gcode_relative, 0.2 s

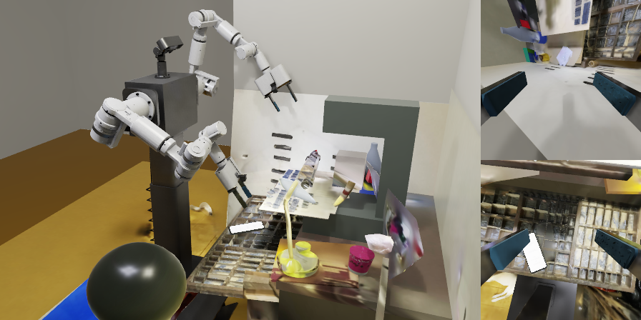R 417 -92 -24, 54 9 -84, 15 -99 0, 94. L 460 380 288, 56 -3 -83, -83 2 -56, 94. Camera 939 -1617 742, -32 88 -34, 94 34 0

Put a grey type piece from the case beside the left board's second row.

T1 G91 G1 X-12.8 Y-23.0 Z-42.9 A-0.1 B2.1 C-3.6 S93.3
